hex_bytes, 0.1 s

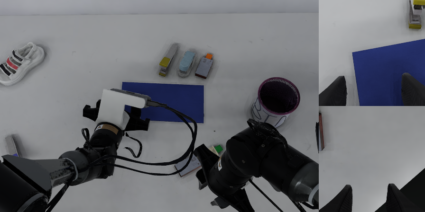R 98 760 189, -18 98 -6, 56 5 -82, 29. L -79 832 415, 19 52 83, 97 1 -23, 48. Camera 868, 0 90 44, 100 0 0

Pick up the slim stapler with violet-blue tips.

800800800800800800A917D67B87A183A7F97E2764
